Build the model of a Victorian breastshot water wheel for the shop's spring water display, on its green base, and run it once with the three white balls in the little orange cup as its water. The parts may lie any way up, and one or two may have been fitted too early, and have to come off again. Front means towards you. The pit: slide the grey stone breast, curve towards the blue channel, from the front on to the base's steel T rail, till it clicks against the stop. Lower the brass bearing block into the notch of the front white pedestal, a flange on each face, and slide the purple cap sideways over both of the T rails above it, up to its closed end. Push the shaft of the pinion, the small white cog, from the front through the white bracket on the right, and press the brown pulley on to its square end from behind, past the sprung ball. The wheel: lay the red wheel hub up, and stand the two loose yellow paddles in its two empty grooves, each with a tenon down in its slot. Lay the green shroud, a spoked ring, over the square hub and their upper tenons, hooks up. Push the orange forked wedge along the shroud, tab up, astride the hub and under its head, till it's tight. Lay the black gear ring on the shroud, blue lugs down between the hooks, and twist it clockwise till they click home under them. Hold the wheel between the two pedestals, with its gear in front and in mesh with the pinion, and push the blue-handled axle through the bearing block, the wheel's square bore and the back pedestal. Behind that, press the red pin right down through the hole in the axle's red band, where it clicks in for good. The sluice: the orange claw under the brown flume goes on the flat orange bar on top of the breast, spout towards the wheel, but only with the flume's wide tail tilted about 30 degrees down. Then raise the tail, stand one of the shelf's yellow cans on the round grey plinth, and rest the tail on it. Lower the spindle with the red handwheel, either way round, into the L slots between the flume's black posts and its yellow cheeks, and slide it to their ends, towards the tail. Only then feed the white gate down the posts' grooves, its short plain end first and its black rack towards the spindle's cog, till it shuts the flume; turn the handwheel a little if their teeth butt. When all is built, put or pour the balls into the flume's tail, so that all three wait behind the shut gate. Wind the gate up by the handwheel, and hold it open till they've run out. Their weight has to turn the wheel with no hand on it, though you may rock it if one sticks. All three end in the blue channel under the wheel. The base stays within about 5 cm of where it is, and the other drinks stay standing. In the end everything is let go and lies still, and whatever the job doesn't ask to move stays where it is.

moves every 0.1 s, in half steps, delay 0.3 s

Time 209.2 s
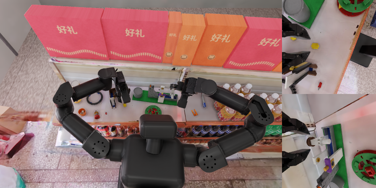C559 R563741410485583554405473515046e635676321 L472764396500600499405500467038e404688346

R460420463
R447394460
R447396460
R448396459
R448396459
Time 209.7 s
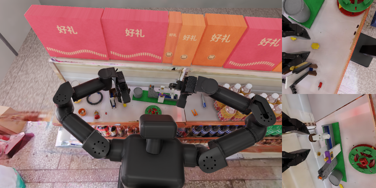C559 R558731404485584553405473516046e635673320 L472764396500600500405500468038e404688346

R467436478
R488478496
hold
hold
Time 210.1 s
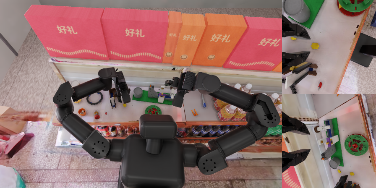C559 R548712396485583553405473515046e632665320 L472764396500600500405500468038e404688346

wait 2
R489520498493504500500e491500515
R461574487474510500500e467504552
R429638462451516498500e437518594
R411680431435520494500e411538618
R409686401431518489500e400558615
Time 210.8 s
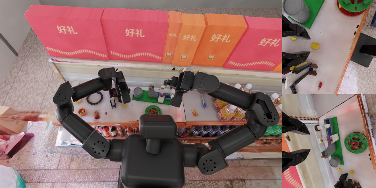C559 R546714395486585551405473519046e629665324 L472764396500600500405500468038e404688346

R426658393441516485500e408566594
R450602418460510490500e436552557
R477542463483502496500e473524522
R494508494
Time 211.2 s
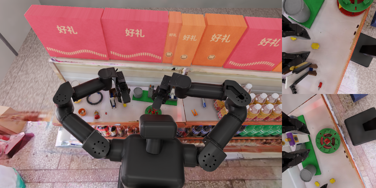C559 R530746380496599512409492541046e614671343 L472764396500600500405500468038e404688346

hold
hold
hold
hold
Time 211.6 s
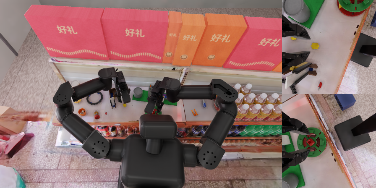C559 R525756373500600500410500544046e606677349 L472764396500600500405500468038e404688346

hold
R497508499
R497516499
R500520500
R503520501
R503520501
R502518499
R502516499
